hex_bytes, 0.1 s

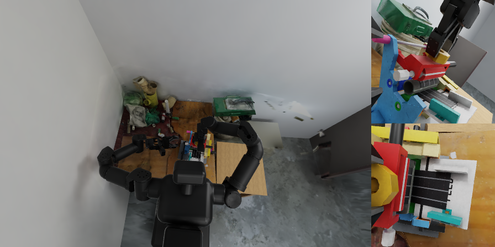R 122 1174 458, 0 100 -1, -100 0 4, 54. L -39 1198 471, 93 28 22, -11 82 -56, 63. Camera 1424, 2 88 47, 100 -2 0

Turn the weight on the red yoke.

7FD8038048008009FF816800800800800800800675
